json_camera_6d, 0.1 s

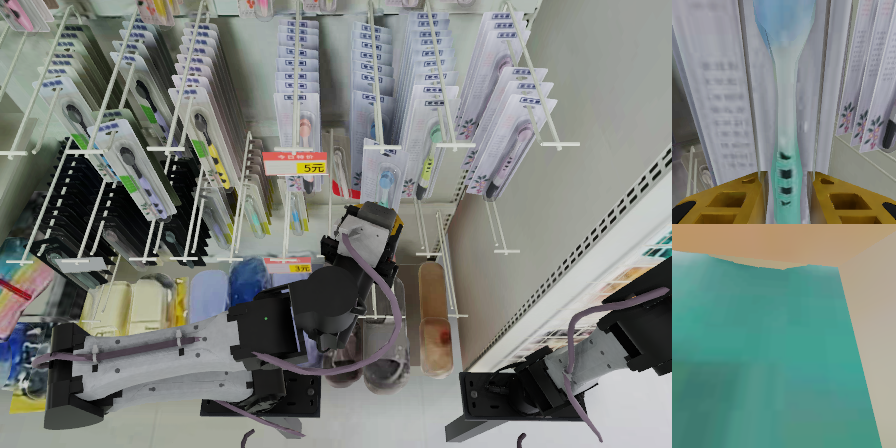R 605 -77 700, 3 -44 90, 100 4 -2, 94. L 62 -15 651, 41 -79 45, 91 36 -20, 18. Camera 1371, -2 -49 -87
{"right": {"position": [0.605, -0.077, 0.700], "rotation": [0.023, -0.897, -0.442, 0.999, 0.035, -0.020], "gripper": 0.094}, "left": {"position": [0.062, -0.015, 0.651], "rotation": [0.003, -0.492, -0.871, 0.914, 0.355, -0.197], "gripper": 0.018}}

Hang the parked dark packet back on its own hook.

{"right": {"position": [0.605, -0.077, 0.700], "rotation": [0.022, -0.897, -0.442, 0.999, 0.034, -0.020], "gripper": 0.094}, "left": {"position": [0.060, -0.017, 0.653], "rotation": [0.006, -0.490, -0.872, 0.915, 0.355, -0.193], "gripper": 0.000}}
